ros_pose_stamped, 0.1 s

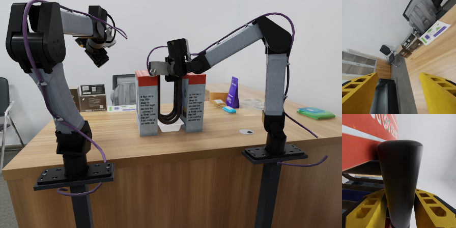R 330 -17 283, 100 2 -10, 10 0 100, 41. L 375 307 347, 90 28 -33, -11 -59 -80, 76. Camera -604 174 372, 93 -20 -30, -21 -98 0
right_pose: {position: {x: 0.3302, y: -0.0169, z: 0.2834}, orientation: {x: 0.520, y: 0.526, z: 0.481, w: 0.470}}
right_gripper: {position: 0.0405}
left_pose: {position: {x: 0.3754, y: 0.3073, z: 0.3472}, orientation: {x: -0.766, y: 0.283, z: -0.458, w: 0.352}}
left_gripper: {position: 0.0761}

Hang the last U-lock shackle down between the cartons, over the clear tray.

right_pose: {position: {x: 0.3295, y: -0.0173, z: 0.2794}, orientation: {x: 0.518, y: 0.535, z: 0.472, w: 0.471}}
right_gripper: {position: 0.0757}
left_pose: {position: {x: 0.3755, y: 0.3074, z: 0.3472}, orientation: {x: -0.766, y: 0.283, z: -0.458, w: 0.352}}
left_gripper: {position: 0.0762}
